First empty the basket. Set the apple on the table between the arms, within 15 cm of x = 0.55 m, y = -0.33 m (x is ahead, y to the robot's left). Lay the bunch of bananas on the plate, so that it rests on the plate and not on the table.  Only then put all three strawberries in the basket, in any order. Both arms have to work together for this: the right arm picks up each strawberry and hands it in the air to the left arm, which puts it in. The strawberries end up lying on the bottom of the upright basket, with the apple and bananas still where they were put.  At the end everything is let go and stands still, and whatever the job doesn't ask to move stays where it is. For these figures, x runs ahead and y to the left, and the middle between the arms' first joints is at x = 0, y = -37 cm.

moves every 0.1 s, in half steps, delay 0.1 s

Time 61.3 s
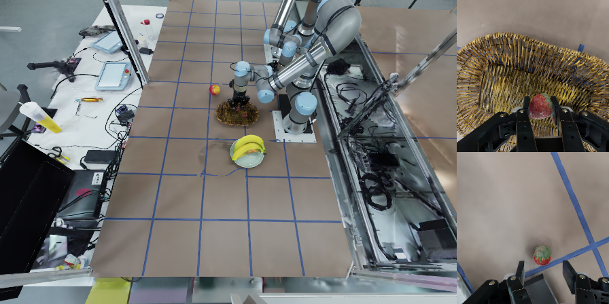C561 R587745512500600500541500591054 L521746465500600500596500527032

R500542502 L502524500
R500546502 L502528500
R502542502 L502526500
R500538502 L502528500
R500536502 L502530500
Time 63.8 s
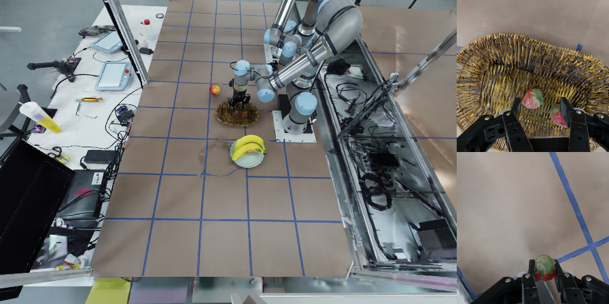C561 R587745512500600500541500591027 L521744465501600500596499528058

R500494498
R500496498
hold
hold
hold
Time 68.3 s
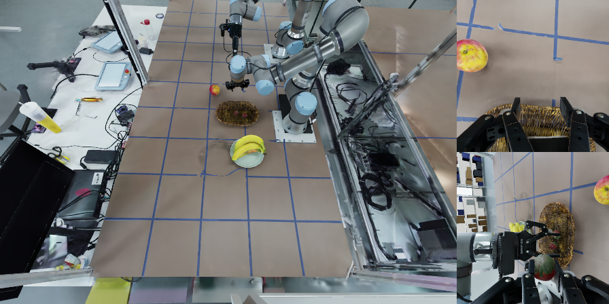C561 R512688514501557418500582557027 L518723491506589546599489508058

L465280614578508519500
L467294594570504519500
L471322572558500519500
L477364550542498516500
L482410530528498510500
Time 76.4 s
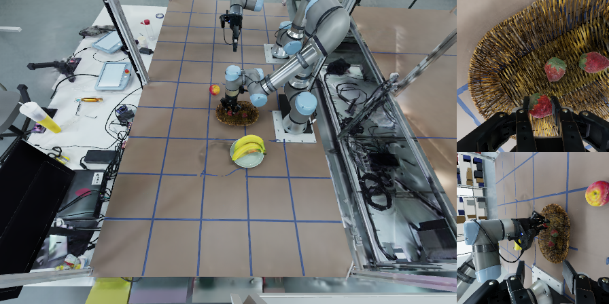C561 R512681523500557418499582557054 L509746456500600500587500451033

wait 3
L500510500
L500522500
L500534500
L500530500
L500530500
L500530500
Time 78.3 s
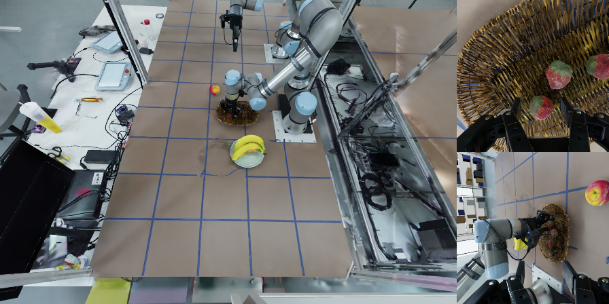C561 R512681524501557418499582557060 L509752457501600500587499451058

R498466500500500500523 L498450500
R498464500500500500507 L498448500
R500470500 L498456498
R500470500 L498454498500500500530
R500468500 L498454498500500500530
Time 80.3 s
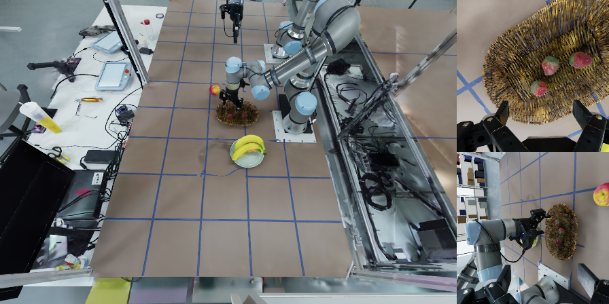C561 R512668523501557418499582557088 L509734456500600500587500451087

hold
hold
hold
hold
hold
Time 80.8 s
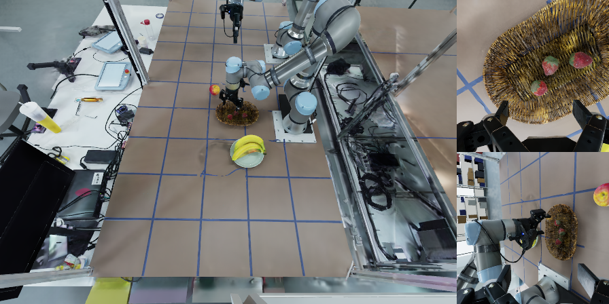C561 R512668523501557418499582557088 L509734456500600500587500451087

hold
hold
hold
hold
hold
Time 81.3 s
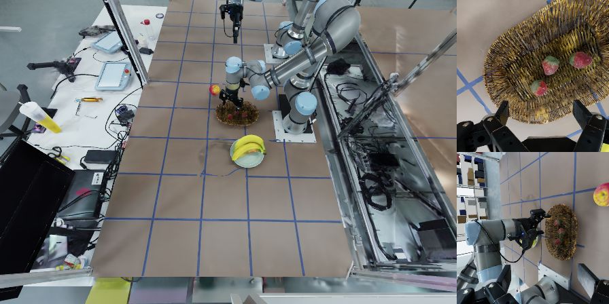C561 R512668523501557418499582557088 L509734456500600500587500451087

done
